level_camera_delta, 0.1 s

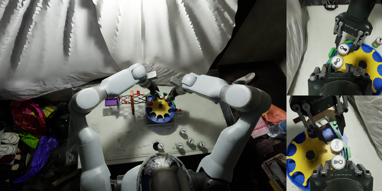R 164 1059 532, -31 94 16, 45 0 89, 40. L 105 1027 548, 49 87 3, 7 0 -100, 46. Camera 1230, 0 89 46, 100 0 0

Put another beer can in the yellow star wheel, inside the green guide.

R501503500500500500460 L500500500500500500499
